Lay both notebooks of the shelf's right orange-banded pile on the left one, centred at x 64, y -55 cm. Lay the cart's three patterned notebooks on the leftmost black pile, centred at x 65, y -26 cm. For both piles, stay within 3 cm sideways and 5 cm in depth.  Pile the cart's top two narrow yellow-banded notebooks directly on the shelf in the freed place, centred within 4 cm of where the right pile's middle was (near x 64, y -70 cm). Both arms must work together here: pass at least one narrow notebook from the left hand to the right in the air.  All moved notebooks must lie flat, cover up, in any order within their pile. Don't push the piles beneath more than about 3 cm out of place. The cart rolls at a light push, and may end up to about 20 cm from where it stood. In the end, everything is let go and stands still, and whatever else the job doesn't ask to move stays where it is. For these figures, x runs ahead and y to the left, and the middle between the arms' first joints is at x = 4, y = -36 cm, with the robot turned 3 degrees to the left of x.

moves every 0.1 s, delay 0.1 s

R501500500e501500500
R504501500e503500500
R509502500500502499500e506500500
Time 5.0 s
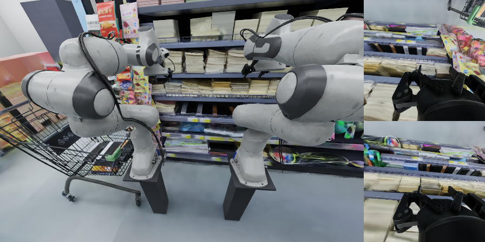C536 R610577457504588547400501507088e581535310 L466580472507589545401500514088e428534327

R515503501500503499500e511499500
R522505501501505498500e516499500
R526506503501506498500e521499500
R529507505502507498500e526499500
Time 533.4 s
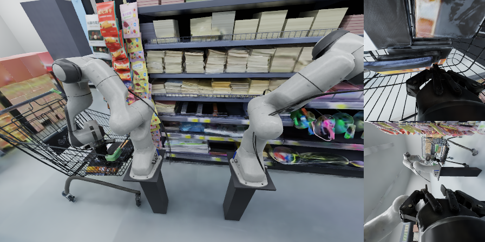C536 R600625426402500478500600500048e646532371 L352701395519591463593471476011e380536411

L462489495497506491505
L459495499497507491507
L455501503497507489508
L454506503496508488508
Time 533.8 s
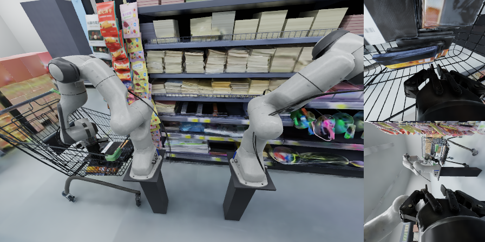C536 R600625426402500478500600500048e646532371 L343696394524588460588463472020e379535408

L457511503496507489505
L454515503497507488512
L452517503497507487512
L454517502497506488512
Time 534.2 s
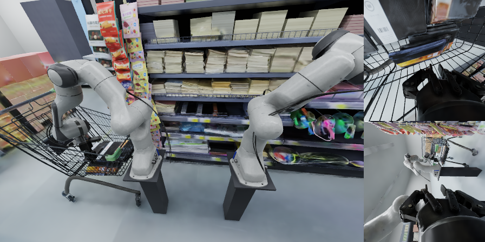C536 R600625426402500478500600500048e646532371 L330695395533583455580450466035e374542409

L451519503497506488519
L449520504497506488513
L453521504497505489511
L457529504497506487512
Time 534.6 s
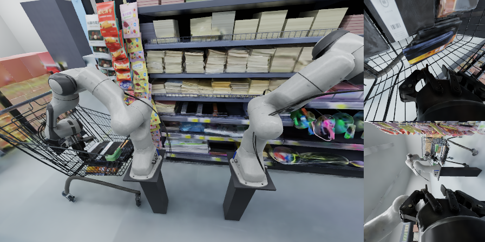C536 R600625426402500478500600500048e646532371 L319695396539578452572441464051e368552410

L462536504497507485509
L472535504497506488506
L479540504498504491500
L486540503498503494500
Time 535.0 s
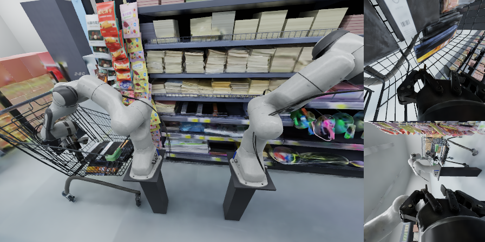C536 R600625426402500478500600500048e646532371 L311700397546572448562432461060e363565411

L489538503498502496500
L492534502498502498500
L494530502
L495527502
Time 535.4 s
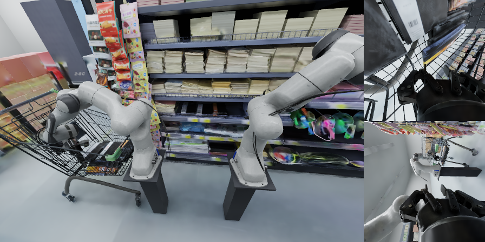C536 R600625426402500478500600500048e646532371 L310707398549570447559429460060e361575412

L496521502
L497520502
L498519502
L499520501
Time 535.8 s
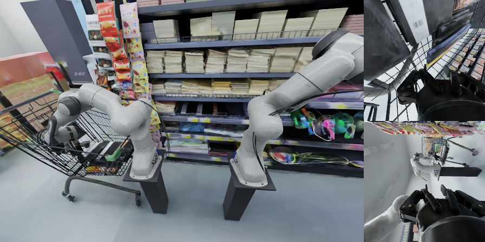C536 R600625426402500478500600500048e646532371 L310709398549570448558429460060e360578413

L499521501
L499519501
L498517501
L498515501
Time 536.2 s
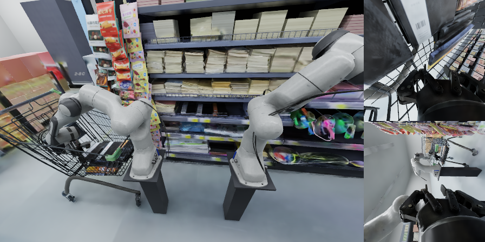C536 R600625426402500478500600500048e646532371 L310711399549570448558429460060e360580413

L497513500
L498513500
L498513500
L498512500
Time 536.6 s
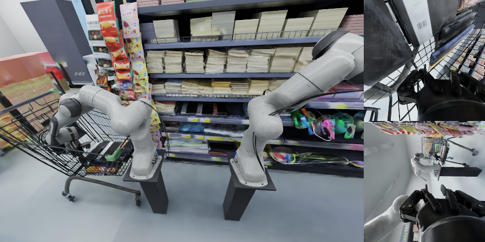C536 R600625426402500478500600500048e646532371 L310713399549570447558429460060e360581413

L498509500
L498505500
L497501499
L497498498
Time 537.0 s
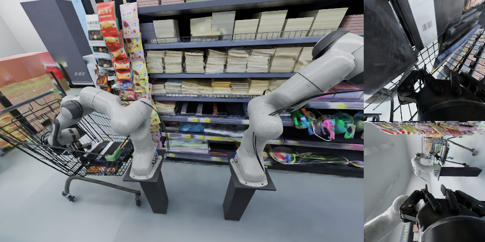C536 R600625426402500478500600500048e646532371 L310715399549569447558429460060e360584413

L498497497
L499497497
L500498497
L501498498
